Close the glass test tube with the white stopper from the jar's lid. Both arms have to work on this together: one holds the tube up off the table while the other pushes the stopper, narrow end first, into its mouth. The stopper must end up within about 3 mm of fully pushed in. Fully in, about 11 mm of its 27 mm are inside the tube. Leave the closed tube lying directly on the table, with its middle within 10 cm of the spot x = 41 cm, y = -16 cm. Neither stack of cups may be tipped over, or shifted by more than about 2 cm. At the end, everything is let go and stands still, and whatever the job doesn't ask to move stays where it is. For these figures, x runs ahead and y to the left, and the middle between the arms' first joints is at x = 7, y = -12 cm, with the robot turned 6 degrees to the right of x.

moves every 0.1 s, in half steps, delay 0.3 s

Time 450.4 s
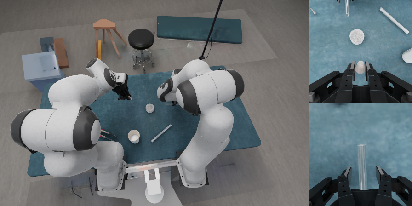C561 R534764399499600500500500600046e544613326 L459727387542591497494499400018e435606289

R500518502
R499516504
R499518504
R499514504
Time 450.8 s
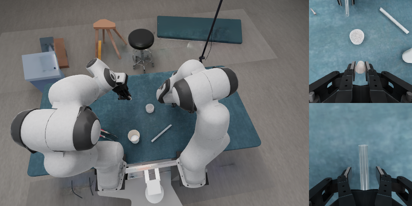C561 R534769398499600500500500600046e542615330 L459727387542591496494499400018e435606289

R500510502
R500504502
hold
hold
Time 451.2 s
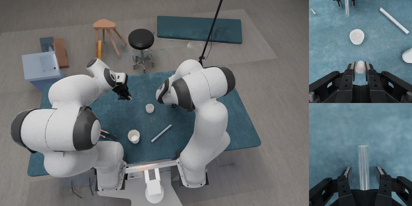C561 R534771398499600500500500600046e541616332 L459727387542591497494499400018e435606289

hold
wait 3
R500500500498500500460
R500500500498500500460
R500500500498500500460
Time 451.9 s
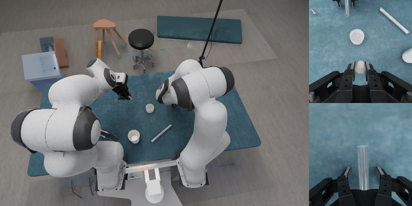C561 R534771398499600500499500600046e540617332 L459727387542590497494499400018e435606289

R500500498498500500466
R500500498498500500476
R500500498498500500481
R500500498498500500481
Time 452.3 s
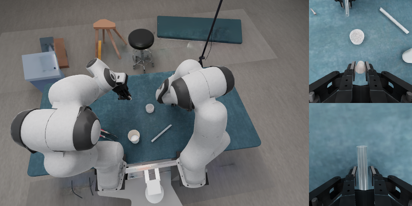C561 R534771399499600500499500600019e540617332 L459727387542590497494499400018e435606289

R500500498498500500481
hold
hold
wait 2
R500486498 L494500497500500498490
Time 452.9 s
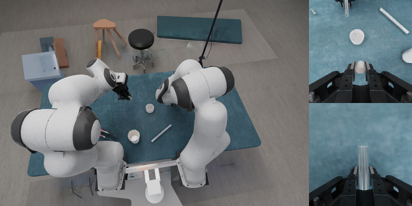C561 R534771398499600500499500600019e540617332 L459727387542590497494499400018e435606289

R500472498 L491500494501500496490
R494442497 L487498494500502490490
R485414495502502500490 L483498491499502484490
R475400492 L483498491499502482490
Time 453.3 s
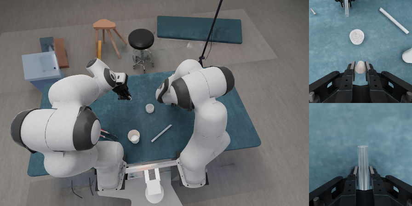C561 R535771398500600498499502600019e541616331 L459727387543590496494499400018e435606289

R462390484503506505490 L483500493499502480490
R455390475503508505490 L483500493499504480490
R452394468503508505490 L485500494498504477490
R442402460503508505490 L485500494498504477490
